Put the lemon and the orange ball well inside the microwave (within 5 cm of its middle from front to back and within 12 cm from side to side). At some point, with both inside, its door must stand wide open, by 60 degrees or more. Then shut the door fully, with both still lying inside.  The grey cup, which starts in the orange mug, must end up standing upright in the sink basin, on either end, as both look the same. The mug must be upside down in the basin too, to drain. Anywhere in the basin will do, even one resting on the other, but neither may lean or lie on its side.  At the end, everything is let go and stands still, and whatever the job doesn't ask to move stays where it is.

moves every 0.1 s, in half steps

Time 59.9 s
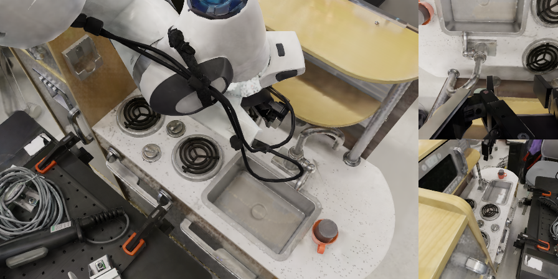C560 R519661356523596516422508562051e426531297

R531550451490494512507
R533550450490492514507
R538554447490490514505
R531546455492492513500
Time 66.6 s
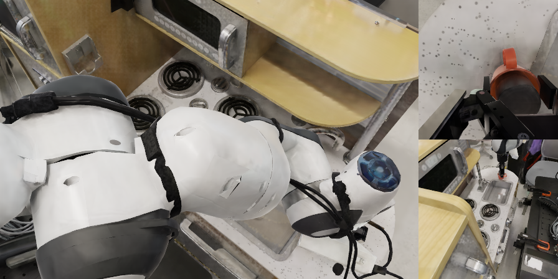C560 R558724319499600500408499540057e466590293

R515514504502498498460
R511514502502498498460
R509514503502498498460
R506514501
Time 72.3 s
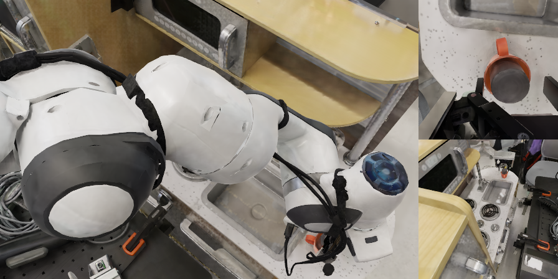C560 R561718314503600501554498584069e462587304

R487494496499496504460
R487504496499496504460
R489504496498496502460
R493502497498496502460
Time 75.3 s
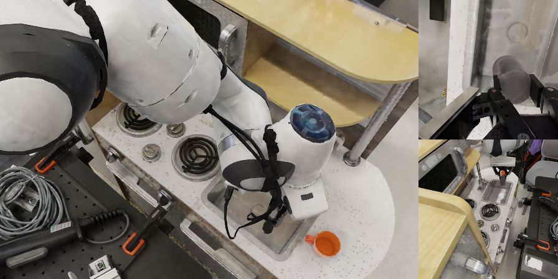C560 R532713329498600499550502586037e450567314

R536598496503510493490
R543580501503510493490
R549570504503508493490
R550562508505508493490
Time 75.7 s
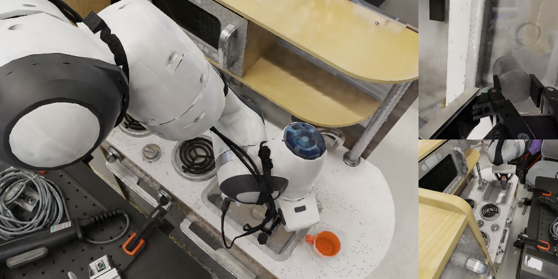C560 R531723327498600498551503586037e453574314

R548556511505508493490
R544554509505508493490
R542548508505508493490
R542544508505508493490
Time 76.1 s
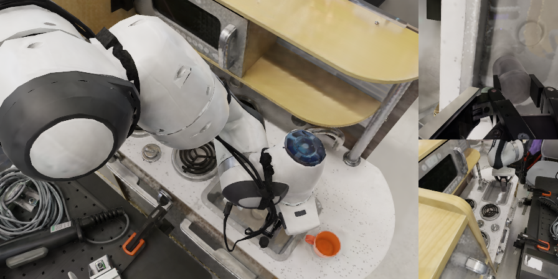C560 R532728327498600498551503586037e455579314

R540540508505508493490
R540538508505508493490
R540538508505508493490
R538536508505508493490
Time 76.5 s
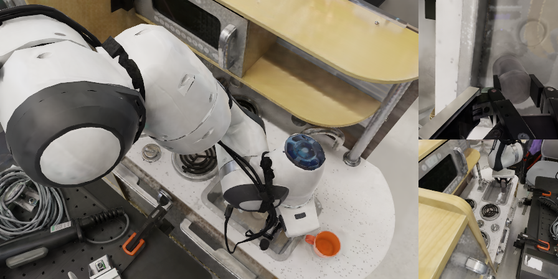C560 R533731327498600498551503586037e455581314

R538530508505508493490
R536524509505508493490
R536520509505508493490
R534518509505508493490
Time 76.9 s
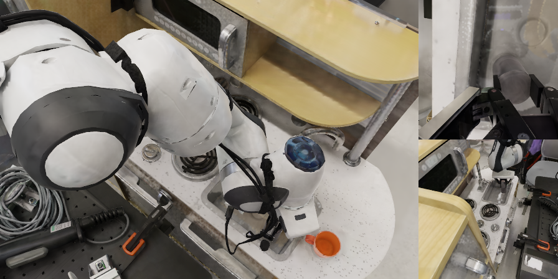C560 R533733327498600498551503586037e456583313

R534518509505510493490
R532516507503508493490
R525512506503506495490
R517504507
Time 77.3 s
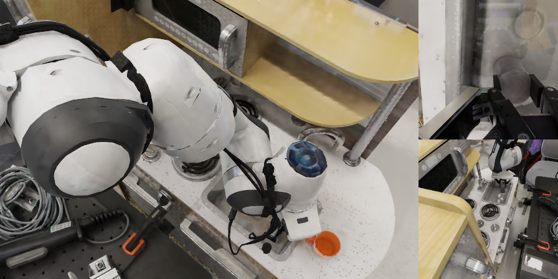C560 R537735327500600500554500584037e457586313

R509500507
R501500504
hold
R496500499
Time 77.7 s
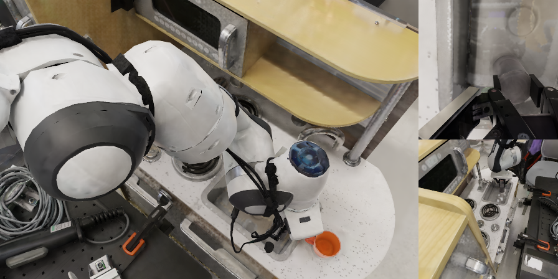C560 R538735328501600501554499584037e457587313

R496500499
R496500499
R496500499
R496500499
R496500499
R496500499
R496500499
R496500499498500500527
R496500499498500500527
R496500499498500500527
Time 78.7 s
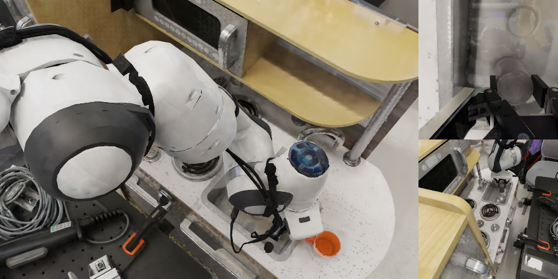C560 R537735328501600500554499584048e457587313

R496498499498500500519
R500494500500500500511
R502492500
R502492498
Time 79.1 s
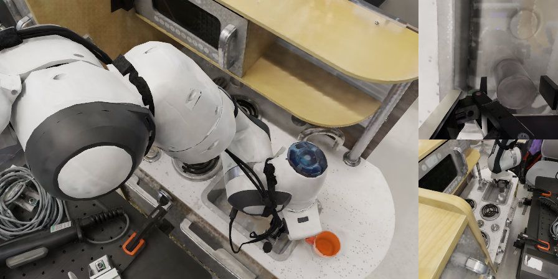C560 R537736328500600500554500584063e457587313

R502492498
R502492498
R502492498
R502492498
R500494498
R498496498
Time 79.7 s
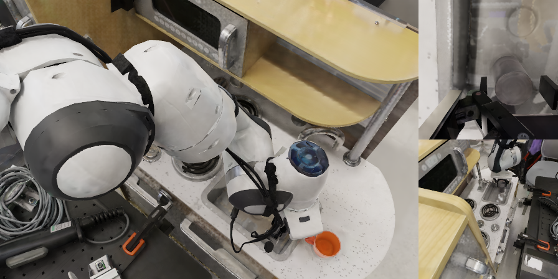C560 R538735328501600500554499584063e457586313

R501454494497498496500
R506410489495496493500
R524390474489490480507
R535386464481484471507
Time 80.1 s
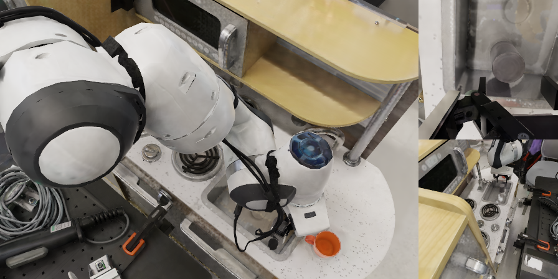C560 R542725326507600498553498585068e455580314

R540400455478478463509
R539418451473476460500
R539436451473476460509
R539448453473476458500
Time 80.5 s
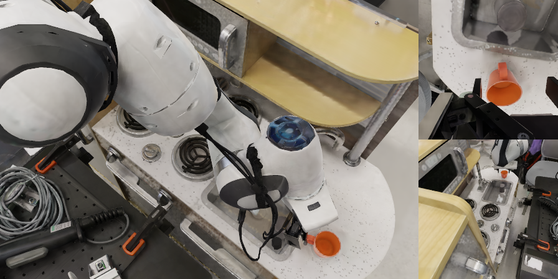C560 R550712319528595488544498590078e449574319

R537474464475478457505
R534496474477478457500
R526512486483482468500
R519528495486486474500
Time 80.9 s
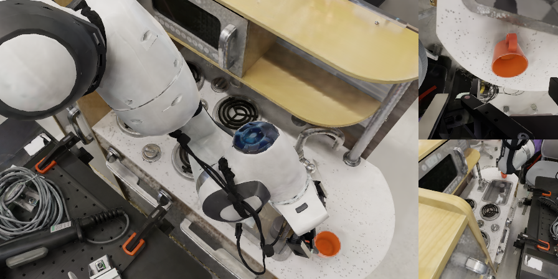C560 R553708314546587483536499593081e445576325

R518532501489488480500
R521530505491490481500
R519530507491490481500
R522530509491490483500
